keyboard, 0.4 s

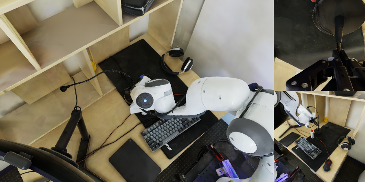R -4 952 512, -12 79 60, -98 0 -20, 8. Camera 1101, 1 89 46, 100 -1 0

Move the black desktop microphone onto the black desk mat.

> d42 f1 w37 q5 x8
